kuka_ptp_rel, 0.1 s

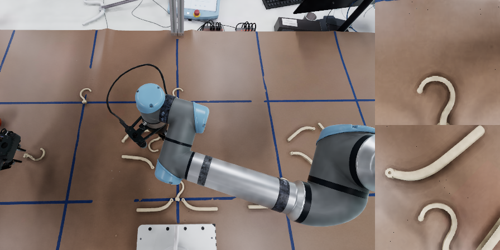R joints 26 -31 68 -84 108 -63, 444 57 29, 0 0 -100, 72 69 0, 39. L joints -46 -79 -100 -127 -121 41, 374 580 30, 0 0 -100, -99 11 0, 39. Camera 190 -22 798, 36 -3 -93, -3 -100 2

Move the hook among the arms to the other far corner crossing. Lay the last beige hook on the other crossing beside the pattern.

R: PTP_REL {A1 -0.04, A2 0.02, A3 -0.36, A4 0.35, A5 -0.03, A6 0.03}
R: GRIP(38.7)
L: PTP_REL {A1 0.13, A2 -0.15, A3 0.34, A4 -0.27, A5 0.08, A6 -0.12}
L: GRIP(38.5)
